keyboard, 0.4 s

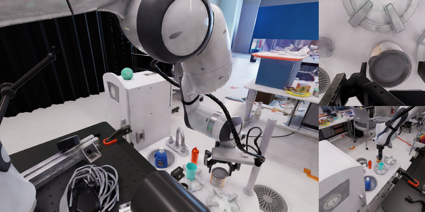R 261 558 499, -1 100 -4, -98 0 21, 78. Camera 619, 0 43 90, 100 0 0

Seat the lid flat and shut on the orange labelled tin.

> x5
